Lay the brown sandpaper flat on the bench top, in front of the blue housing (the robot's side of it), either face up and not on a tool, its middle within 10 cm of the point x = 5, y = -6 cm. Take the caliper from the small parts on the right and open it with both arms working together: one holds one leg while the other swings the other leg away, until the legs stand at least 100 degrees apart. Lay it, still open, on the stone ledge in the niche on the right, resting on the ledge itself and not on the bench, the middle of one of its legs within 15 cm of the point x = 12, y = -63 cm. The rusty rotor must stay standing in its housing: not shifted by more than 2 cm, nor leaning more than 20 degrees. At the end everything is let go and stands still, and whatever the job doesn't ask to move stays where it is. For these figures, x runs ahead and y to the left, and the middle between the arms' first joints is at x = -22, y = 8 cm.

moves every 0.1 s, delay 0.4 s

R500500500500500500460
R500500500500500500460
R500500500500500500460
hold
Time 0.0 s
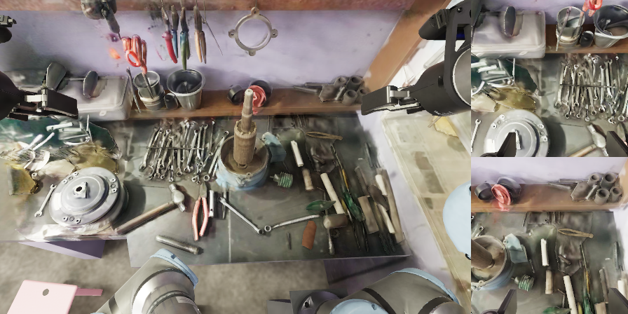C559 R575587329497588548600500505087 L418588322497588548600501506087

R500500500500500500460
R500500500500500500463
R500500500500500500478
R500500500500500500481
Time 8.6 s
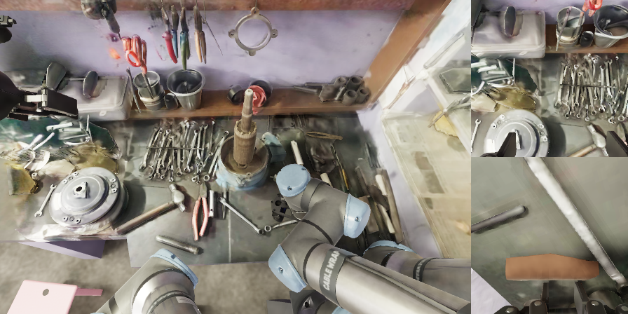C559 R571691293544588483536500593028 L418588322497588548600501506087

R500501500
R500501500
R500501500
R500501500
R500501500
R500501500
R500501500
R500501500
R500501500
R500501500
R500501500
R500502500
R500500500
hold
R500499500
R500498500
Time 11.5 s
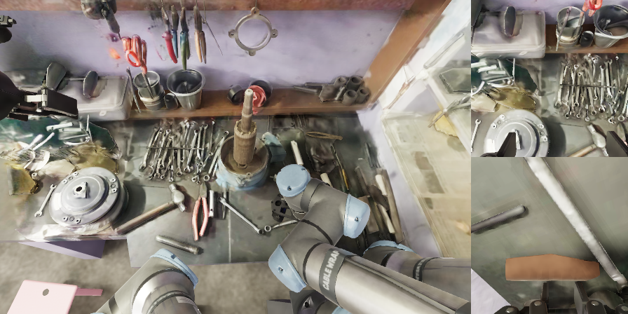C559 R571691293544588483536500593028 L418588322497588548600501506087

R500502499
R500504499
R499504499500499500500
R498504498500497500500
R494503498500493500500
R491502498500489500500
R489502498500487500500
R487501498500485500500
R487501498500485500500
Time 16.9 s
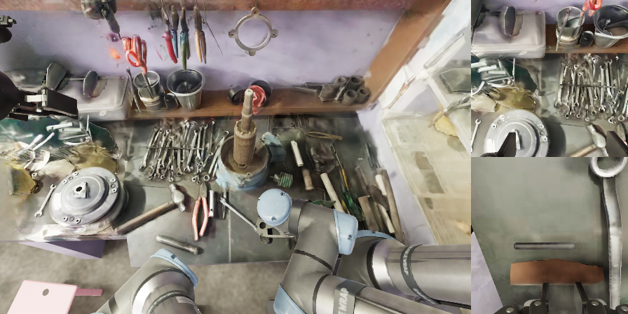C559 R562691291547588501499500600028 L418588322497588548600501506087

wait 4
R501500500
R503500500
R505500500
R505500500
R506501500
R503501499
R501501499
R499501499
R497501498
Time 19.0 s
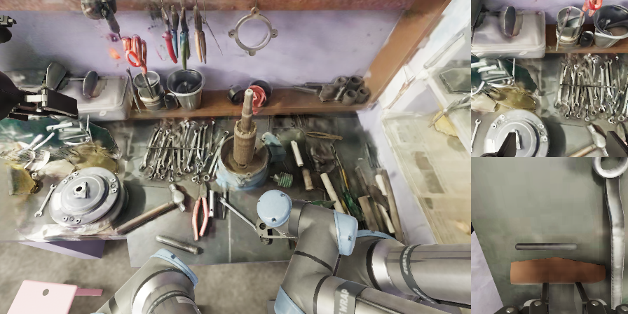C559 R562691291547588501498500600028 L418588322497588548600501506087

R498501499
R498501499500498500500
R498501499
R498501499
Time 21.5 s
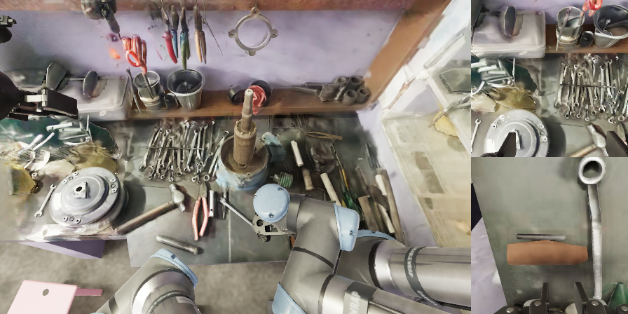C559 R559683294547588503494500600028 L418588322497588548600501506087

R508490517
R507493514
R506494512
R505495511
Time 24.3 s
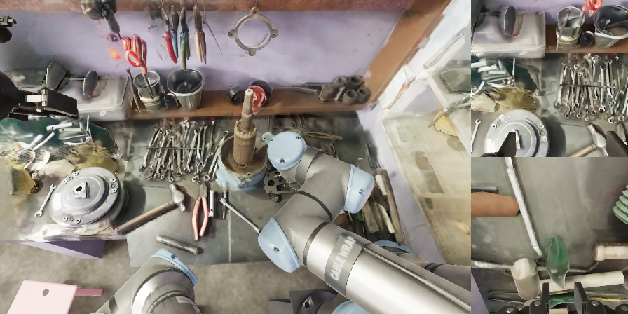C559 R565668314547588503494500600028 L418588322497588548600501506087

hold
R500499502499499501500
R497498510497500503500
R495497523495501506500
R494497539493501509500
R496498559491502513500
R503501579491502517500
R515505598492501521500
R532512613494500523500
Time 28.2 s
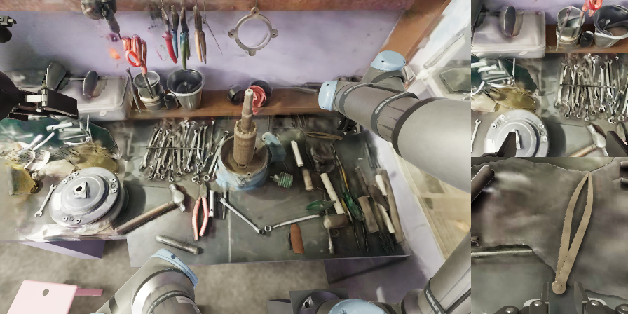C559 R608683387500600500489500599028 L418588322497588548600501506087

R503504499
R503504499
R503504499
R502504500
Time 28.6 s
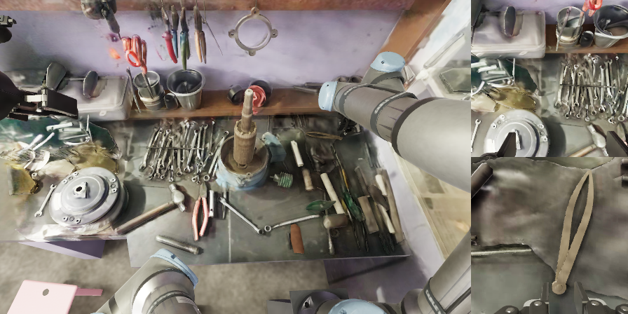C559 R608683387500600500489500599028 L418588322497588548600501506087

R502504500
R502504500
R502504500
R503504500
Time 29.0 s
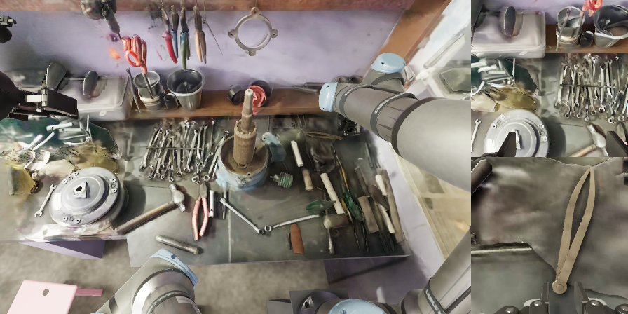C559 R609684387500600500489500599028 L418588322497588548600501506087

R503504499
R503504499
R503504499
R503504499
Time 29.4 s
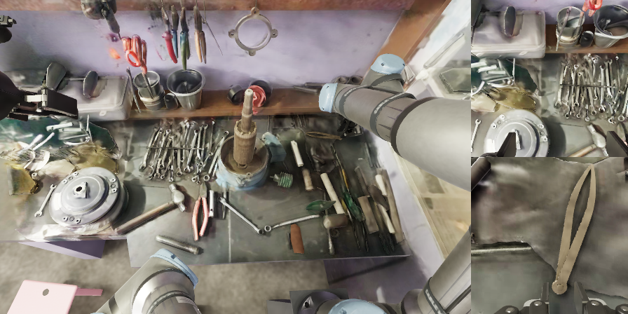C559 R609685387500600500489500599028 L418588322497588548600501506087

R502504500
R502504500
R502504500
R502504500
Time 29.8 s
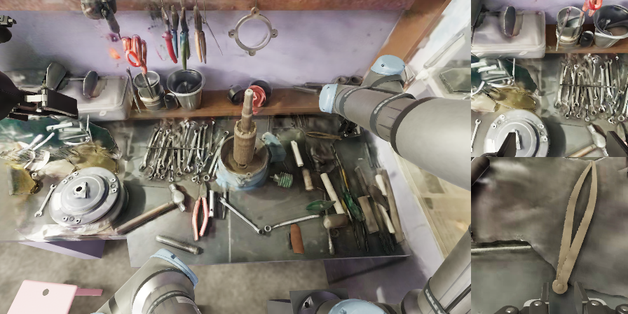C559 R610686387500600500489500599028 L418588322497588548600501506087

R502504500
R503504500
R503504500
R503504499
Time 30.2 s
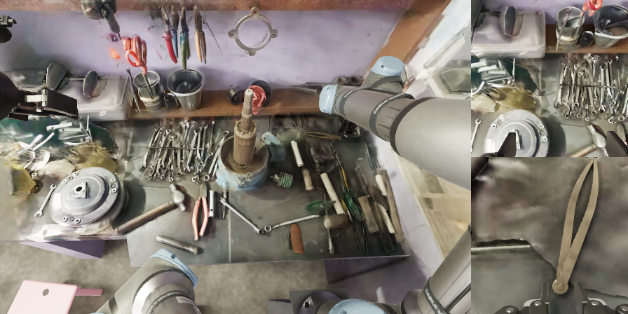C559 R610687387500600500489500599028 L418588322497588548600501506087

R502504499
R502504500
R501504499
R501504500
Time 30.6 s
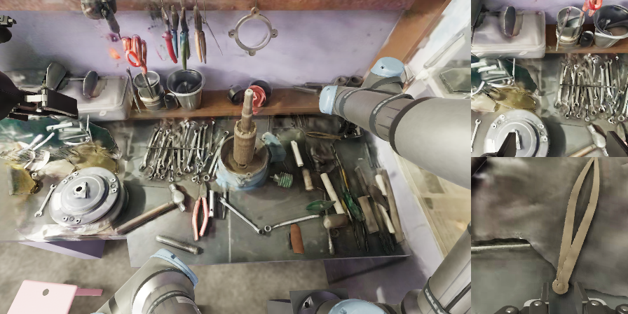C559 R610688387500600500489500599028 L418588322497588548600501506087

R501504499
R501505499
R501505499
R501505499
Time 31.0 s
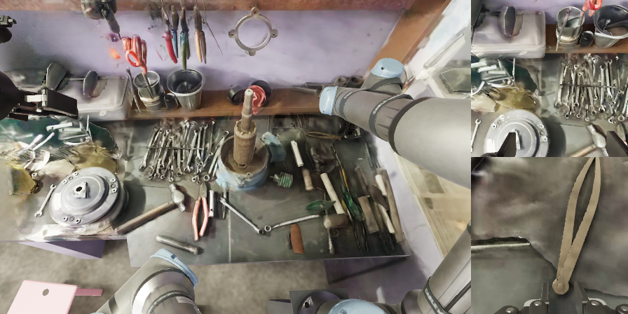C559 R611688387500600500489500599028 L418588322497588548600501506087

R501504500
R501504500
R501504500
R501504500
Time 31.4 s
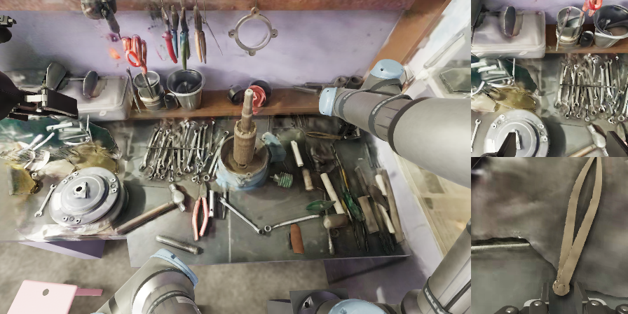C559 R611689387500600500489500599028 L418588322497588548600501506087

R501504500
R501504499
R501504499
R501503499
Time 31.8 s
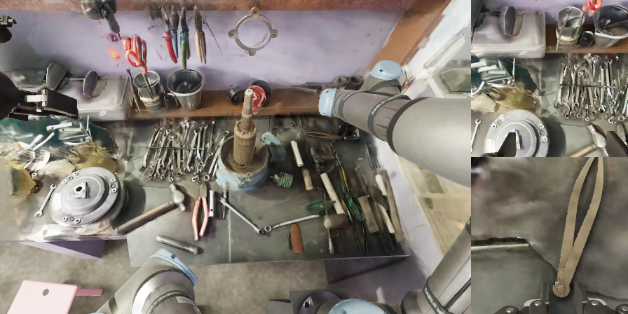C559 R611690387500600500489500599028 L418588322497588548600501506087

R501502499
hold
hold
hold
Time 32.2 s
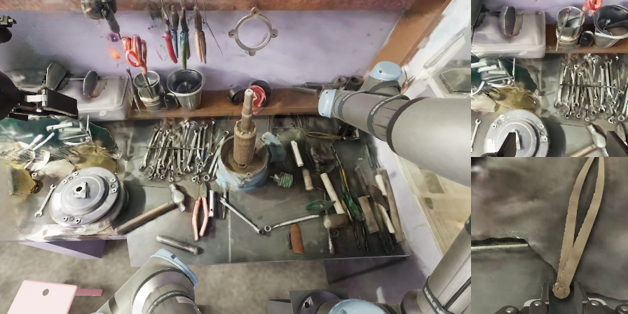C559 R611691387500600500489500599028 L418588322497588548600501506087

R500501500500500500472
R500501500500500500472
R500500500500500500472
hold
R500500500500500500480
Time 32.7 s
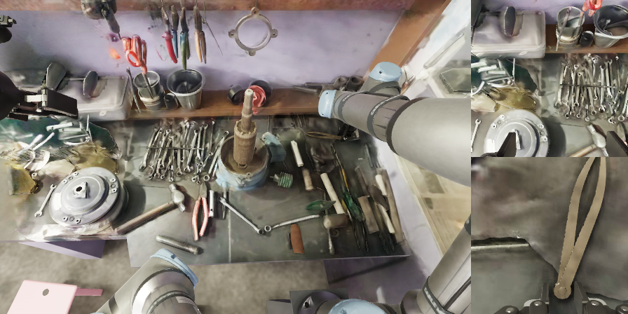C559 R611691387500600500489500599028 L418588322497588548600501506087

R500500500500500500482
R500500500500500500482
R500500500500500500482
hold
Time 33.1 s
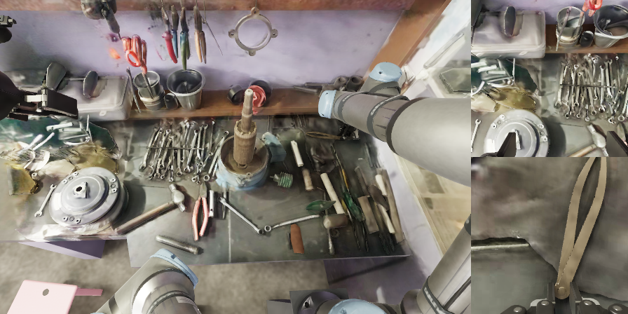C559 R611692387500600500489500599018 L418588322497588548600501506087

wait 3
R500493500
R500486500
R500468496
R500450493
R499437483
R498430473
R498438470
R497449469
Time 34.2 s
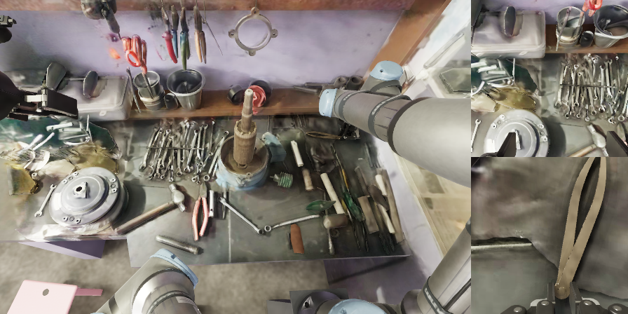C559 R611689386500600499489501599018 L418588322497588548600501506087

R498465477
R498478485
R499487491
R499493496
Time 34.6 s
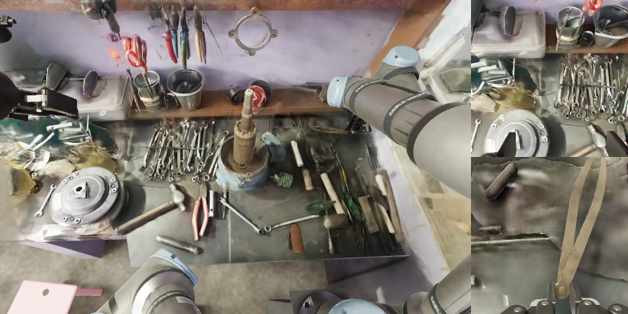C559 R611676382500600499489501599018 L418588322497588548600501506087

R500496498
hold
hold
R500502502
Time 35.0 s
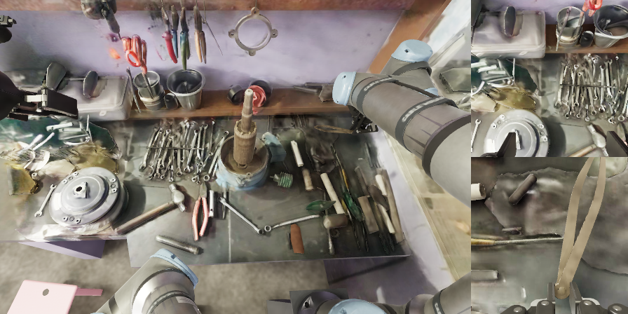C559 R611668377500600499489501599018 L418588322497588548600501506087

R500502502
R500502502
R500502502
R500502501
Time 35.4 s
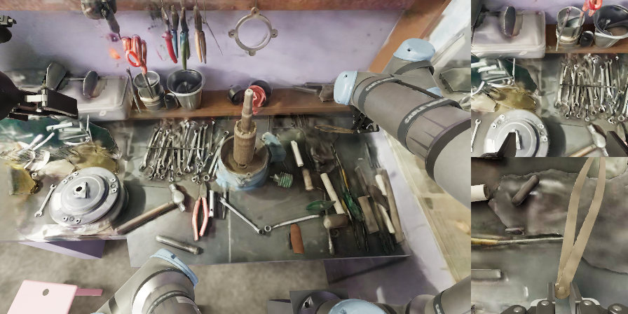C559 R610667376500600500489500599018 L418588322497588548600501506087

hold
hold
hold
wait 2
R492497496499500501490
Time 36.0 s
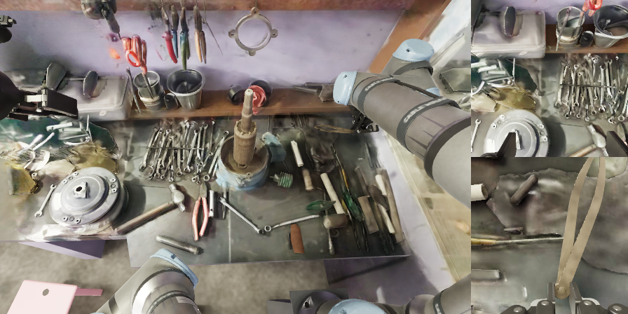C559 R610667376500600500489500599018 L418588322497588548600501506087

R472489485495499504490
R443478468490498509490
R413464446484497514490
R389451423478497517490
R408458434482498514490
R403450419478499514490
R405445409476499514490
R426455426480500510490
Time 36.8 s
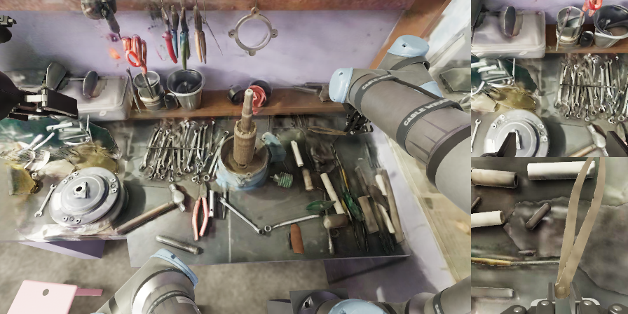C559 R599663370494600492487507599018 L418588322497588548600501506087

R428451420479500510490
R438454424481500508490
R450461435484500506490
R465471452488500504490
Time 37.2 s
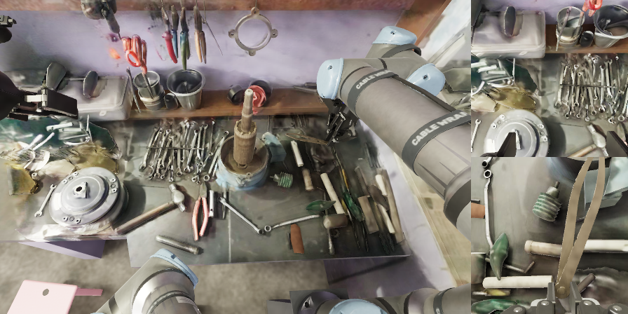C559 R575651351482595474484523596018 L418588322497588548600501506087

R479482470493500503490
R489490483496500502490
R495495491
R497497496
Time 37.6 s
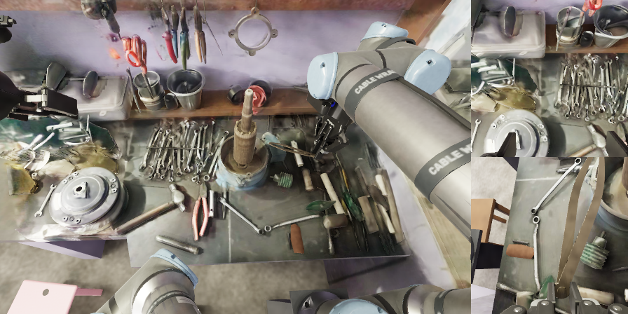C559 R560641333476588460482537591018 L418588322497588548600501506087

R499499498
hold
hold
hold
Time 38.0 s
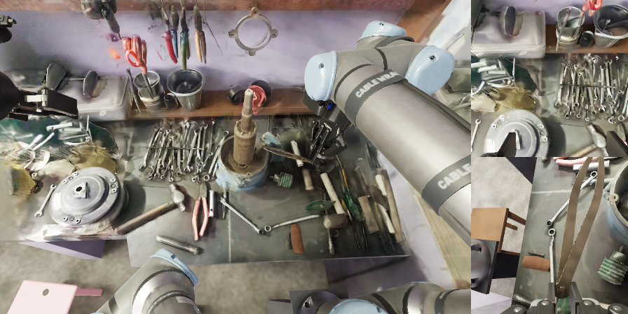C559 R556637328474586456481540589018 L418588322497588548600501506087

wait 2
L500500500500487493460
L500500500501475486460
L500500500501463480460
L500500500502456476490
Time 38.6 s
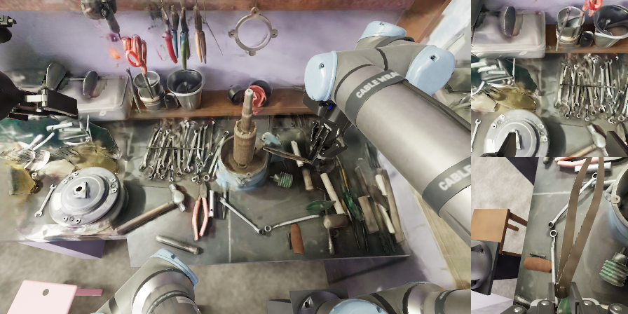C559 R556637327474586455481541589018 L418588322497588548600501506087

L500500500501464480460
L500500500501475486468
L500500500501485492481
L500500500500492496480
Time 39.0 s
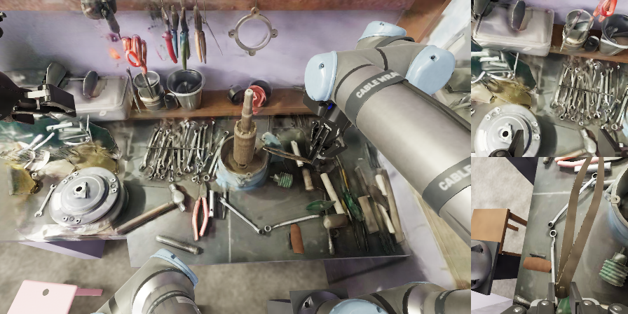C559 R556637327474586455481541589018 L418588322497588548597491523067

L500500500500496498492
hold
hold
L501501502
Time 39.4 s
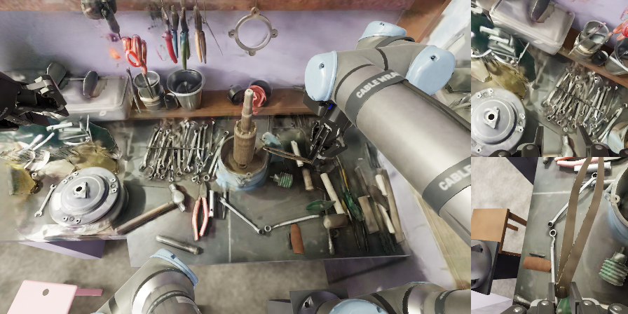C559 R556637328474586456481540589018 L418588322497588548587479545036

L504503509502500499500
L510508519504500497500
L518514530506499494500
L529520542508498491500
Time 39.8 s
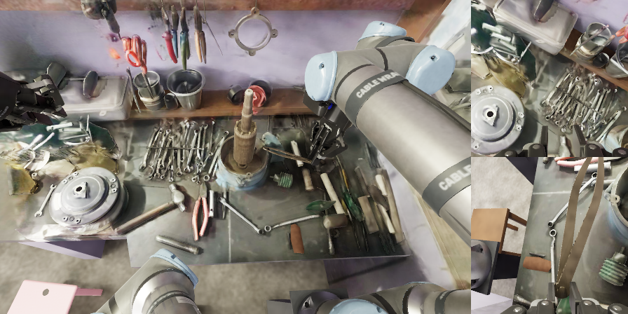C559 R556637328474586456481541589018 L418588322497588548585477548028

L541526551510498488500
L556532557511498485500
L572537559511498481500
L588541557511499478500
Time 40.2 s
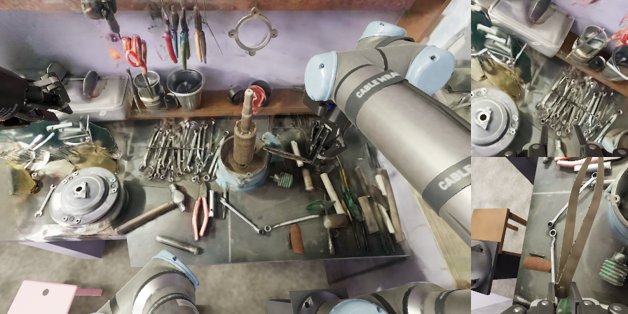C559 R556637328474586455481541589018 L419589325497587549584475548028

L604544550510500474500
L619546540509501471500
L596536526507501477500
L604536514505502476500
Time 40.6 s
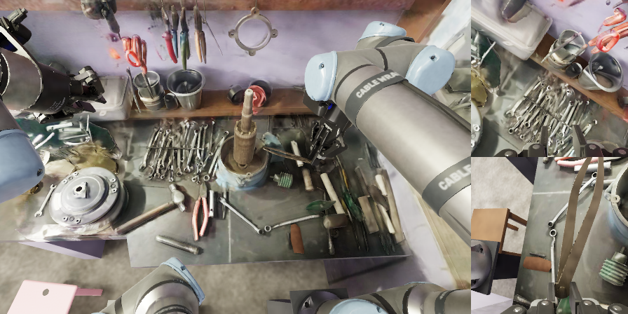C559 R556637327474586455481541589018 L432596340507581558579460547028

L611536501503503474500
L624538489501505471500
L600530486500504477500
L603530475498506476500
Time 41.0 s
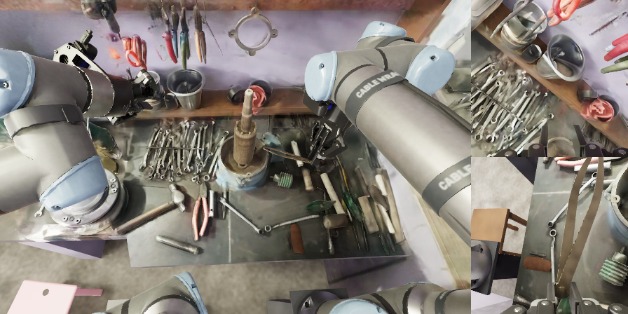C559 R556637327474586455481541589018 L456606351523573564568441543028

L603529463496506476500
L606529452495508475500
L604528443493508475500
L595525438493508476500
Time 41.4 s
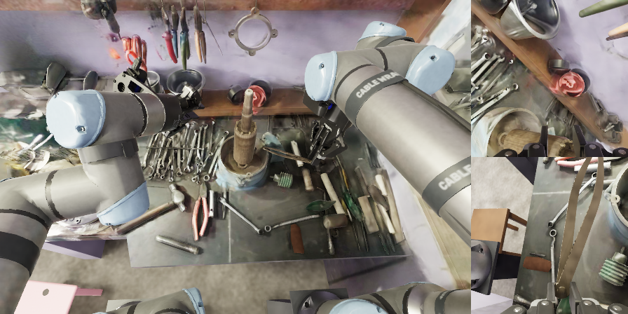C559 R556637327474586455481541589018 L483614351539565565554426540028

L581521439492508479500
L565517446493507483500
L546512458495506488500
L529508472496504493500
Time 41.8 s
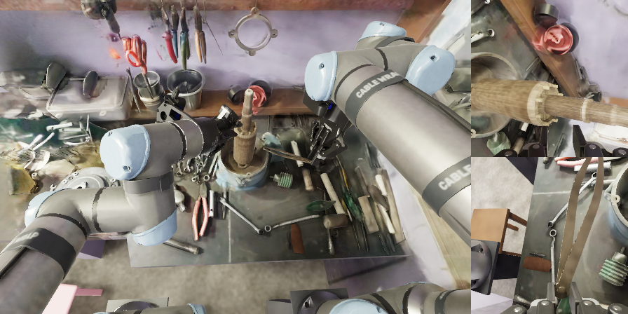C559 R556637327474586455481541589018 L508621341555557560540418541028

L516505483498503496500
L508503491
L504501496
L502501498
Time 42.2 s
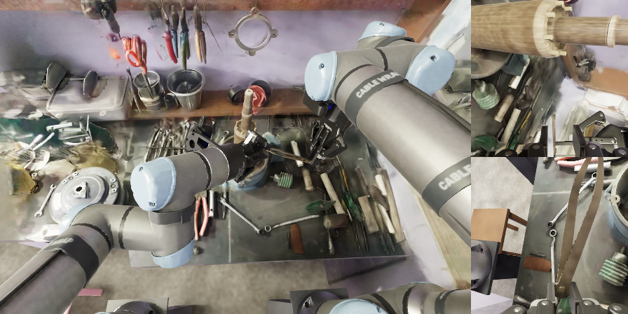C559 R556637327474586455481541589018 L523625329566551554530415543028

hold
hold
hold
hold
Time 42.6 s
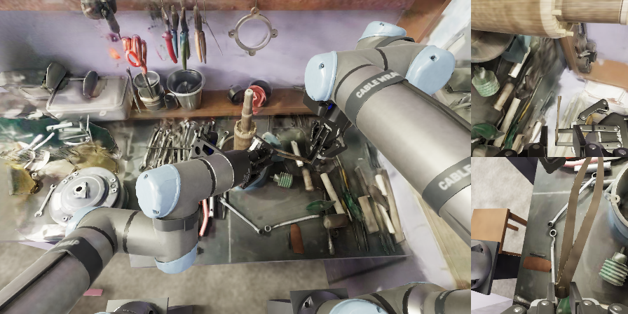C559 R556637327474586455481541589018 L527626326569550552528415544028

hold
L502501502
L503503504
L504504505
L505503506
L505503506
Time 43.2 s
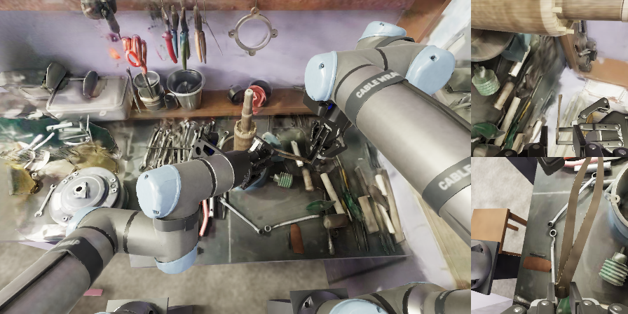C559 R556637327474586455481541589018 L528626325569550552529415544028

L505503505
L505503505
L504503505
L504502504
